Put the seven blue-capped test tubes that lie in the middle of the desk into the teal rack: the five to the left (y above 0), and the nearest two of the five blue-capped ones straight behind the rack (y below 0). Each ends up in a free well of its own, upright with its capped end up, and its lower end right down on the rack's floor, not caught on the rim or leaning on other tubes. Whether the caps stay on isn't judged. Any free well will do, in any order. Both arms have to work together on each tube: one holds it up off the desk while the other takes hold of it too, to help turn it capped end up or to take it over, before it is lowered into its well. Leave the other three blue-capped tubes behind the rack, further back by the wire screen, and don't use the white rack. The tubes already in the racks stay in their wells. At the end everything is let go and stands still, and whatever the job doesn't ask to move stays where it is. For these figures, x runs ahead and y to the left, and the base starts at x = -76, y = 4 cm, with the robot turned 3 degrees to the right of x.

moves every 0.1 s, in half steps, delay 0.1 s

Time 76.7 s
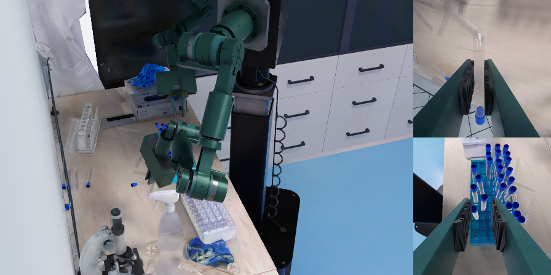C537 R474791669511578438402499482023e497733779 L452802594469590530541541418011e491725504 E512565

R463460449500508500500 L499468562497542556490
R463460449498508500500e487488446 L501472562495538558504
R463460449498508500500e489488446 L499474564493536562500
R463462449500510500500 L501474566491532564490
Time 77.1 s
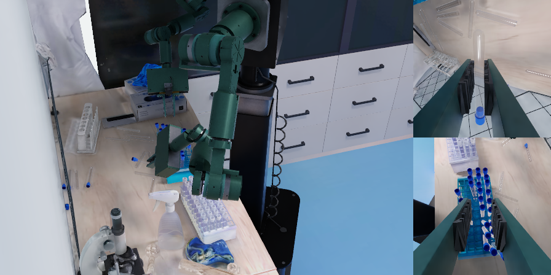C537 R465783659507577437401499488023e493729768 L452796608444572541493545411011e499730508 E512565

R463460447500508500500 L503476566491526566490
R467464453498506500500 L503476570491520568504
R469466457498506500500 L504476572487518568500
R475472464 L503474572489512562490
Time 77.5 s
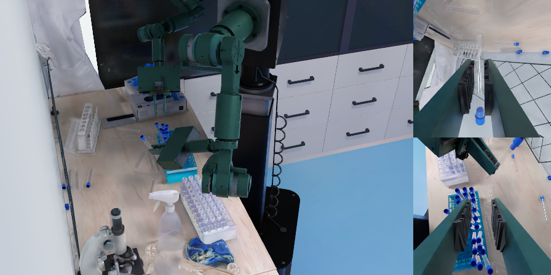C537 R458775648503577436400499494023e489724757 L453791623423541549457525413011e505738519 E512565

R479478472500502500500 L503476568491506558490
R488486480 L503480550493502540504
R492490488 L501486534496500524500
R496496496 L500494516498500512490
